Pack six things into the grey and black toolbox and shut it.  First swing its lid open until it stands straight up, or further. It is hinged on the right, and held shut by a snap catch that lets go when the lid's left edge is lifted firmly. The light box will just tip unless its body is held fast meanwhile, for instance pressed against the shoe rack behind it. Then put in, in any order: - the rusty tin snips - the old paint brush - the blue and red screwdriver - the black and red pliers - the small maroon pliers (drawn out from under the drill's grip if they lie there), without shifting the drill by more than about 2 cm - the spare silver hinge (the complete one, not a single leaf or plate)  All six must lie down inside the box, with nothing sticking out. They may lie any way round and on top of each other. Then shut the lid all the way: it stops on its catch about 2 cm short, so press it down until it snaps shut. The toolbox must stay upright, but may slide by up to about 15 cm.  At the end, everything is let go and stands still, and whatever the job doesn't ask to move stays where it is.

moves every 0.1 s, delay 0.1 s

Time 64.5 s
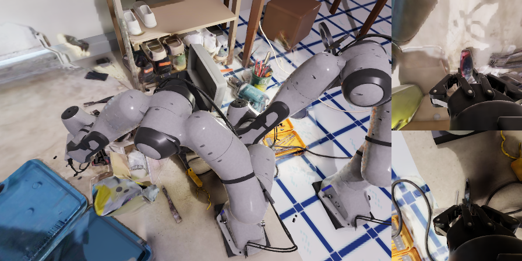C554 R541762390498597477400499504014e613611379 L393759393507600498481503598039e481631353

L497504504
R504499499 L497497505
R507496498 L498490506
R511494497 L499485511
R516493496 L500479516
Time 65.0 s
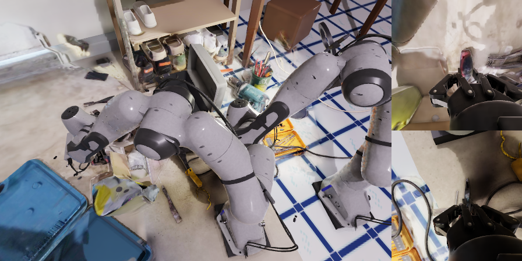C554 R541762390498597477400499504014e614610379 L392759394506600500481502598039e481631353

R516479499 L500461518
R515465501 L501445517
R506446512 L507429519
R500431521 L511418523
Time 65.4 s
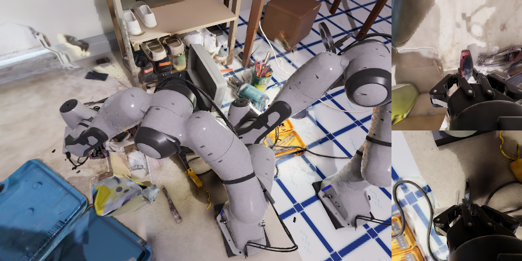C554 R541759390497597478400498505014e616609378 L391752400505600501481500598039e482629353

R494434528502498498490 L517431522497495498490
R488442533505495498490 L522448519496490498490
R484454533508493497490 L524465515496486497490
R491471524506495496490 L520479508496489497490
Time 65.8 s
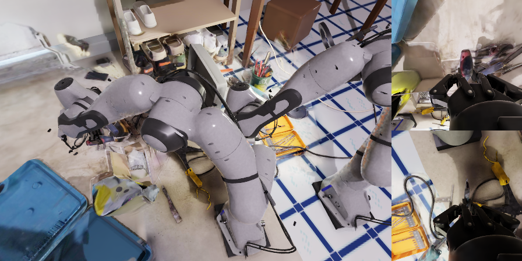C554 R536742397495598480400496502014e622604374 L393734407504600501475501597039e488623354

R488476524507494496490 L520484506496488497490
R485477526508494496490 L522484507496486497490
R479475530509493496490 L525482510496484497490
R483480525507495496490 L522482508496488497490
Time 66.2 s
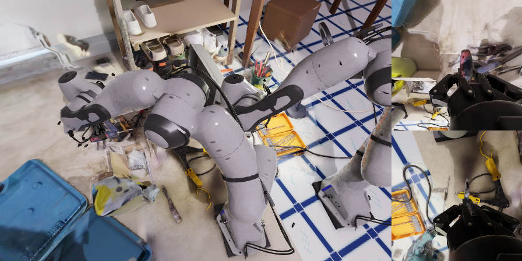C554 R531735403496599487400495495014e623604374 L397732411506600499463503593039e490622356

R481481526507495496490 L524480509496487497490
R482483526507494496490 L524481508497487497490
R482482527508494496490 L524481508497486497490
R483483525507495496490 L524482507497488497490
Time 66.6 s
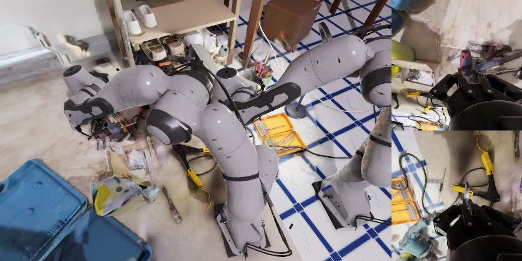C554 R524730408496600493401495489014e621604375 L400730414507600497453506588039e491621358

R488487521506497496490 L521484505498490497490
R495492515504498496490 L522484505498491497490
R501495511503500496490 L522484504498490497490
R505497509502500495490 L522484504498491497490
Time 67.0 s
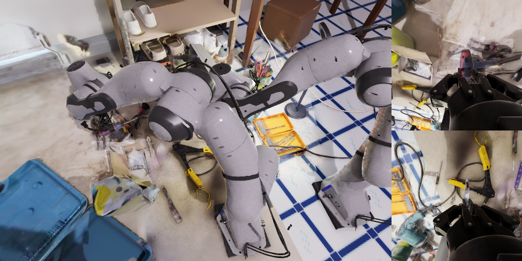C554 R518726413496600498401495484014e619606376 L404728418508600496443508582039e493620359

R506497508502500495490 L522484504499491497490
R506497508502500496490 L521485504499492497490
R506497507502500496490 L521485503499493497490
R507497507502500496490 L521486503499493496490
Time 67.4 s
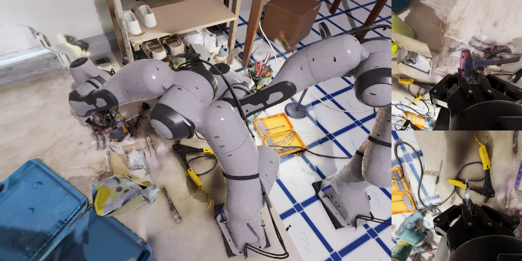C554 R518726413496600498401496484014e619606376 L406727420508600495437509577039e494620360

R506496507502500496490 L521486502500493496490
R506496507502500496490 L518487501500495497490
R506496507502500496490 L516487499500497497490
R507496507502501496490 L515488498500498497490
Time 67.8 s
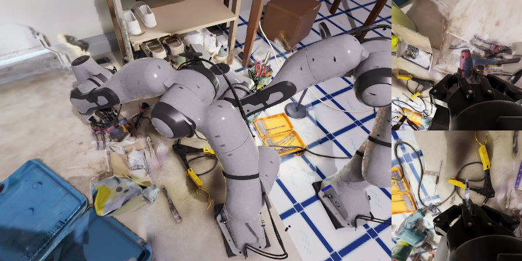C554 R518726413496600498401496484014e619606376 L408727421509599494433510574039e495619361

R507497507502501496490 L515488497500498497490
R505497506502501497490 L514488497501499497490
R505497505501500497490 L514488497501499497490
R504497504 L515488498501499497490
